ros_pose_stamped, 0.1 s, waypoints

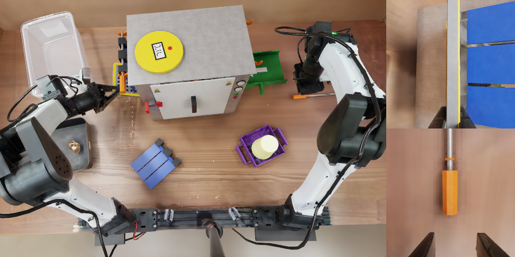R 416 -348 88, 1 -24 -97, -100 -8 0, 28. L 414 284 110, 56 -74 -37, 4 -42 91, 7. Camera 64 30 783, 30 0 -96, -2 -100 -1
right_pose: {position: {x: 0.4165, y: -0.3479, z: 0.0878}, orientation: {x: 0.729, y: -0.674, z: 0.087, w: 0.084}}
right_gripper: {position: 0.0277}
left_pose: {position: {x: 0.4141, y: 0.2840, z: 0.1096}, orientation: {x: 0.809, y: 0.173, z: 0.234, w: 0.511}}
left_gripper: {position: 0.0069}

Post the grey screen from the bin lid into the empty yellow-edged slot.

right_pose: {position: {x: 0.4197, y: -0.3499, z: 0.0883}, orientation: {x: 0.731, y: -0.671, z: 0.095, w: 0.079}}
left_pose: {position: {x: 0.4144, y: 0.2849, z: 0.1097}, orientation: {x: 0.807, y: 0.176, z: 0.238, w: 0.510}}
left_gripper: {position: 0.0000}
